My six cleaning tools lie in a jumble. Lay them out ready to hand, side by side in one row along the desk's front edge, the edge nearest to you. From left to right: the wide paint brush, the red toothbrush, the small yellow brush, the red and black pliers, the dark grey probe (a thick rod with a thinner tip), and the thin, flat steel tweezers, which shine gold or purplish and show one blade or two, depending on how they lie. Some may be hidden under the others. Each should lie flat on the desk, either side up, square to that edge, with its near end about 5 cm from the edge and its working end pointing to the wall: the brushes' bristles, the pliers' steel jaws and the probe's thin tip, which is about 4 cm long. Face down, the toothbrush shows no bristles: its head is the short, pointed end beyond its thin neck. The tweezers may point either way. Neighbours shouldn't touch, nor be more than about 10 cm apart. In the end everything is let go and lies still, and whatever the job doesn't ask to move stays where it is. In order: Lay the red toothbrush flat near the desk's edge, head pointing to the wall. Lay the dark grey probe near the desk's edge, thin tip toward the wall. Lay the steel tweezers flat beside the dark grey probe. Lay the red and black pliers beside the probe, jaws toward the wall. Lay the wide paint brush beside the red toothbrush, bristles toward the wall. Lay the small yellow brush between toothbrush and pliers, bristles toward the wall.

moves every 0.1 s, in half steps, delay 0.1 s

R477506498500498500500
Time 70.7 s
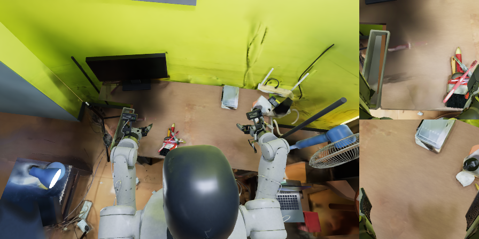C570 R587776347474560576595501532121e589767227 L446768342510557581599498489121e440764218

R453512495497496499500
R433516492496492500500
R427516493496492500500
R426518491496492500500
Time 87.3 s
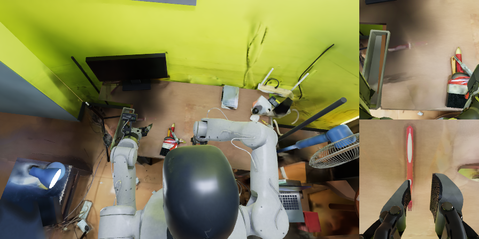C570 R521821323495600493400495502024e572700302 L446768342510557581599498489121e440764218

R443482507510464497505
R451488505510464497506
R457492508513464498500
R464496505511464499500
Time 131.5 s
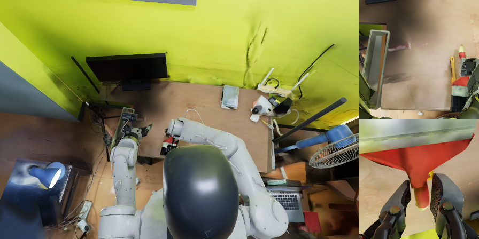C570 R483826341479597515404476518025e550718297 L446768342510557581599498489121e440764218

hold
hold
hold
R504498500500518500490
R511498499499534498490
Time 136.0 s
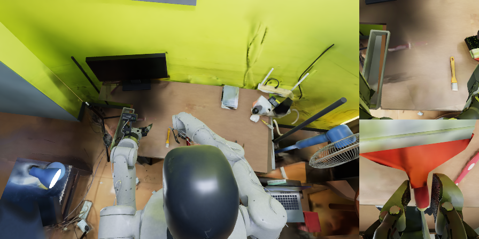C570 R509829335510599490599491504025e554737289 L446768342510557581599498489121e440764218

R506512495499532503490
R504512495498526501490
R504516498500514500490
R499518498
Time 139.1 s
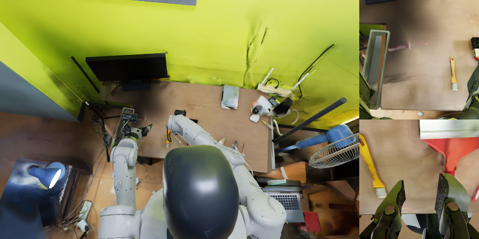C570 R496824341502599511599500488039e553745282 L446768342510557581599498489121e440764218

R461504495521496510500
R470504499521494510500
R472504498518494509500
R479504499514496506500
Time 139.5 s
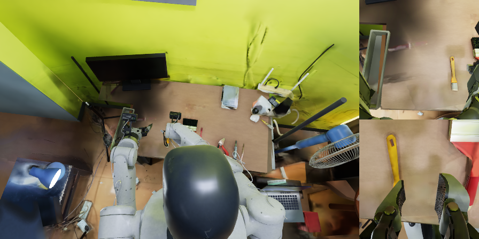C570 R489823342494596527599508492039e552752275 L446768342510557581599498489121e440764218

R482504500508498503500
R481504503505500502500e475508477
R477502503e466502482
R474504493
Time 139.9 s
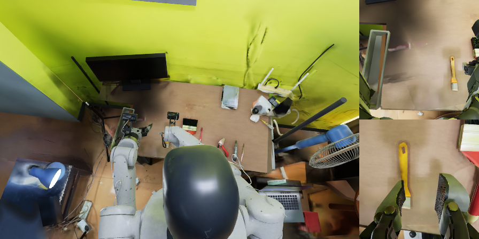C570 R485824343492594532599510493039e549753272 L446768342510557581599498489121e440764218

R479502499
R484500504
R484498504
R486498503
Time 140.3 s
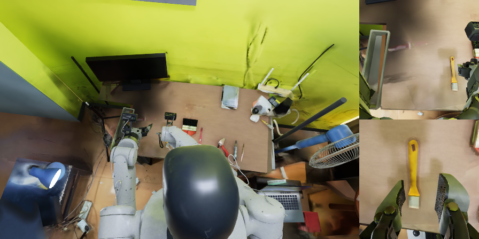C570 R482824343492595532599510493039e545752271 L446768342510557581599498489121e440764218

R486498503
R486500503e475492495
R490500503e478494493
R492502493
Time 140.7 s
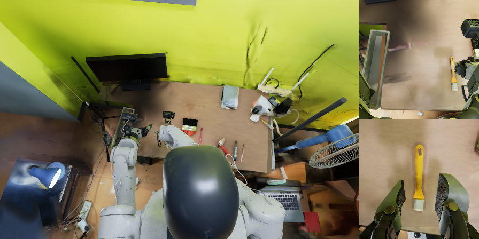C570 R480823345492594532599510493039e542750271 L446768342510557581599498489121e440764218

R499504494
R501502497
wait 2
R497518490499498498492
R497534481499498498492
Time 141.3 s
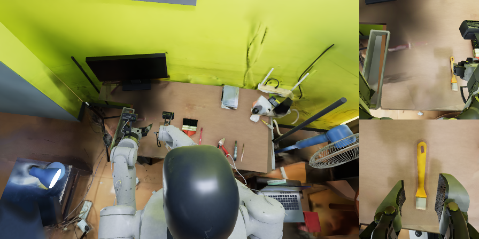C570 R479825344492594532599510494036e540750270 L446768342510557581599498489121e440764218

R494548474497500499495
R493554477
R494544483
R495532491
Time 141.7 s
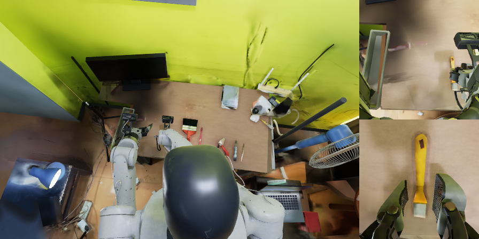C570 R478834340493595531599510494032e537750268 L446768342510557581599498489121e440764218

R496518497
R497510499
R498506501500498500492
R498504501500498500492
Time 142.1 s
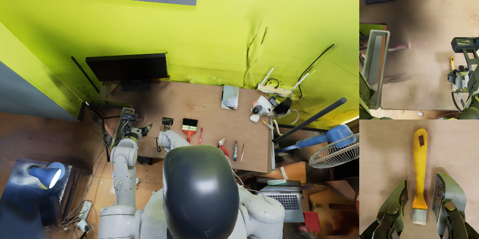C570 R478837340493595531599510494028e535748269 L446768342510557581599498489121e440764218

R500504500500500500472
R501502497500500500476
R499502498500500500490
R502502499500500500490
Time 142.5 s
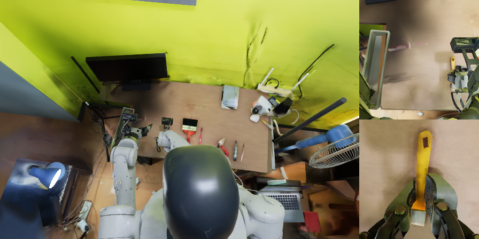C570 R477837340492595531599510495012e535748269 L446768342510557581599498489121e440764218

R503502501500500500490
R503494501
R502484499
R501470502
R501460502
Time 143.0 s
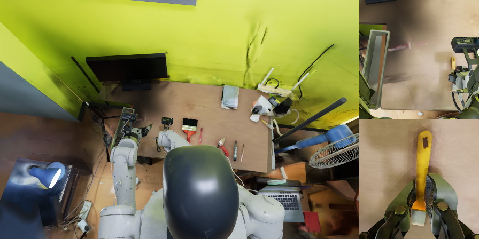C570 R478834339492595530599510494012e537749268 L446768342510557581599498489121e440764218

R500456504
R500460504
R499476503
R501492502
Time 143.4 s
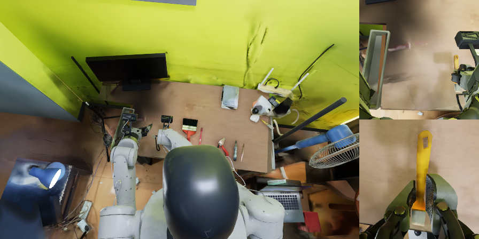C570 R478827340492595531599510495012e540751268 L446768342510557581599498489121e440764218

hold
hold
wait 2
R512500496500488500490
R522500495500476500490
